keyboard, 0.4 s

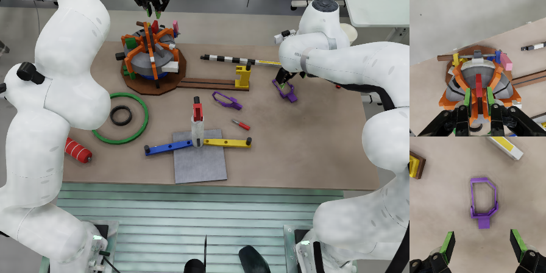R 322 953 680, 0 100 0, 87 0 49, 82. L -162 822 862, 2 100 7, 95 0 -30, 27. Camera 1036, 1 90 44, 100 -1 0

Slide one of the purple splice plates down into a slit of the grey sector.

R> d1 f10 w10
